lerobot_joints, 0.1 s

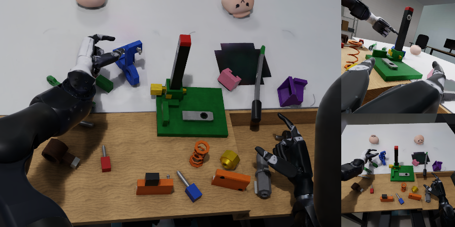R joints -2 -2 -4 9 8 -20 10, 429 -175 82, 54 82 19, 77 -57 26, 87, tips -2 76 172, -6 180 180, -16 93 120, -33 96 122, -55 97 120. L joints -69 39 -93 31 -87 -9 29, 653 173 129, 43 -87 -25, 88 46 -11, 37, tips -1 108 159, -1 167 168, 8 104 106, 27 105 107, 46 109 110. Camera 3 195 849, 53 -16 -83, -9 -99 13
{"right_j1.pos": -2.0, "right_j2.pos": -2.2, "right_j3.pos": -4.5, "right_j4.pos": 9.0, "right_j5.pos": 8.1, "right_j6.pos": -20.1, "right_j7.pos": 9.6, "right_grip.pos": 100, "right_thumb_x.pos": -2.5, "right_thumb_y.pos": 75.9, "right_thumb_z.pos": 172.2, "right_index_x.pos": -6.2, "right_index_y.pos": 179.6, "right_index_z.pos": 180.4, "right_middle_x.pos": -15.5, "right_middle_y.pos": 93.1, "right_middle_z.pos": 120.0, "right_ring_x.pos": -33.3, "right_ring_y.pos": 95.6, "right_ring_z.pos": 122.2, "right_little_x.pos": -54.8, "right_little_y.pos": 96.7, "right_little_z.pos": 119.6, "left_j1.pos": -69.3, "left_j2.pos": 39.2, "left_j3.pos": -93.3, "left_j4.pos": 31.0, "left_j5.pos": -87.0, "left_j6.pos": -9.0, "left_j7.pos": 29.4, "left_grip.pos": 41, "left_thumb_x.pos": -0.7, "left_thumb_y.pos": 108.1, "left_thumb_z.pos": 158.9, "left_index_x.pos": -0.6, "left_index_y.pos": 167.5, "left_index_z.pos": 167.6, "left_middle_x.pos": 8.4, "left_middle_y.pos": 103.7, "left_middle_z.pos": 106.2, "left_ring_x.pos": 27.1, "left_ring_y.pos": 104.8, "left_ring_z.pos": 106.9, "left_little_x.pos": 45.7, "left_little_y.pos": 109.1, "left_little_z.pos": 109.5}

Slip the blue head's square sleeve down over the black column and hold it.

{"right_j1.pos": -2.0, "right_j2.pos": -2.2, "right_j3.pos": -4.5, "right_j4.pos": 9.0, "right_j5.pos": 8.1, "right_j6.pos": -20.1, "right_j7.pos": 9.6, "right_grip.pos": 100, "right_thumb_x.pos": -2.5, "right_thumb_y.pos": 75.8, "right_thumb_z.pos": 172.2, "right_index_x.pos": -6.2, "right_index_y.pos": 179.6, "right_index_z.pos": 180.4, "right_middle_x.pos": -15.5, "right_middle_y.pos": 93.1, "right_middle_z.pos": 120.0, "right_ring_x.pos": -33.3, "right_ring_y.pos": 95.6, "right_ring_z.pos": 122.2, "right_little_x.pos": -54.8, "right_little_y.pos": 96.7, "right_little_z.pos": 119.6, "left_j1.pos": -68.9, "left_j2.pos": 36.5, "left_j3.pos": -93.5, "left_j4.pos": 34.3, "left_j5.pos": -86.8, "left_j6.pos": -8.8, "left_j7.pos": 29.1, "left_grip.pos": 47, "left_thumb_x.pos": -0.6, "left_thumb_y.pos": 108.8, "left_thumb_z.pos": 158.7, "left_index_x.pos": -0.6, "left_index_y.pos": 167.2, "left_index_z.pos": 167.7, "left_middle_x.pos": 8.4, "left_middle_y.pos": 103.7, "left_middle_z.pos": 106.2, "left_ring_x.pos": 27.1, "left_ring_y.pos": 104.8, "left_ring_z.pos": 106.9, "left_little_x.pos": 45.7, "left_little_y.pos": 109.1, "left_little_z.pos": 109.5}
